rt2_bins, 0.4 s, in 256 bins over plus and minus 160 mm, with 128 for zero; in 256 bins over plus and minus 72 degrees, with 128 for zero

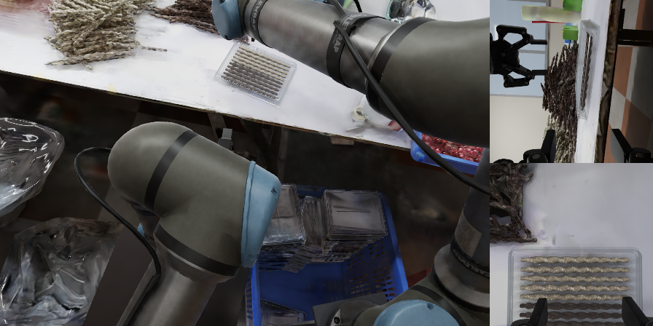R 702 -250 102, 16 -10 -98, -53 -85 0, 70. L 474 -112 33, 96 -28 -4, -6 -6 -100, 52. Camera 72 -3 745, 42 -17 -89, -18 -98 10

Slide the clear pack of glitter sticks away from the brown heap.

0 134 130 121 128 129 127 52 130 117 119 131 125 125 102
